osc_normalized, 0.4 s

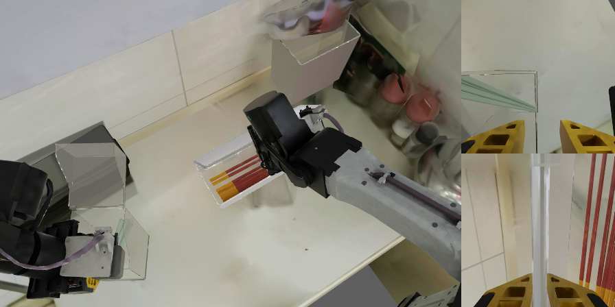R 391 -125 146, 64 6 -77, -73 -27 -63, 5. L 183 194 191, -7 -38 -92, -99 14 2, 24. Camera 56 -1 806, 42 -7 -91, -17 -99 0

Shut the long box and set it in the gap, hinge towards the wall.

[0.036, 0.001, -0.035, 0.014, -0.011, 0.012, 1.00, 0.000, 0.000, 0.000, 0.004, -0.002, -0.005, 0.49]
